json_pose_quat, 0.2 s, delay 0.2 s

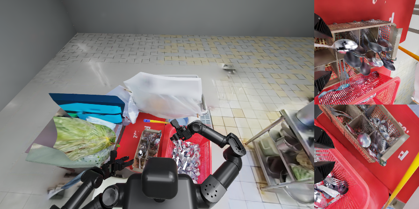R 425 -109 302, 22 33 -92, 60 -78 -14, 22. L 265 248 226, 52 -59 -62, -43 -80 41, 60. Camera -42 -4 1337, 63 3 -77, 1 -100 -2
{"right": {"position": [0.425, -0.109, 0.302], "rotation": [0.127, -0.931, -0.303, -0.158], "gripper": 0.022}, "left": {"position": [0.265, 0.248, 0.226], "rotation": [0.282, 0.889, -0.136, 0.334], "gripper": 0.060}}

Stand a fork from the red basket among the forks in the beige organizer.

{"right": {"position": [0.397, -0.008, 0.355], "rotation": [0.211, -0.840, -0.407, -0.291], "gripper": 0.000}, "left": {"position": [0.265, 0.249, 0.226], "rotation": [0.281, 0.889, -0.137, 0.335]}}
